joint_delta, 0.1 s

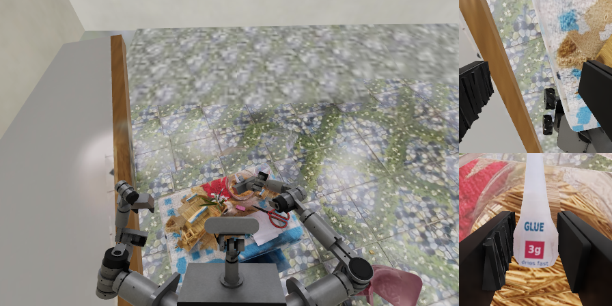R joints 36 97 -84 -33 135 14 40, 599 -40 45, 50 28 -82, 48 -88 0, 33. L joints 1 61 -89 -112 -38 147 -42, 362 449 215, 4 -1 -100, 3 -100 1, 72. Camera -89 -5 1411, 56 2 -83, 1 -100 -1

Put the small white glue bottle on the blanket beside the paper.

R501506486496507496509494
